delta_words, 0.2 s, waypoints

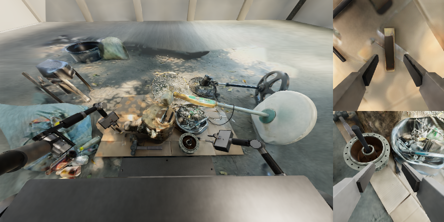R 337 742 298, -57 71 41, 58 0 82, 45. L -522 854 457, 19 97 -16, -58 -2 -81, 42. Base. Camera 953, 0 79 62, 100 1 0

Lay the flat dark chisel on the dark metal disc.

R close 1 L right 6 down 14 near 1 tipaway 1 ccw 1 tipleft 1 open 1 B500500500
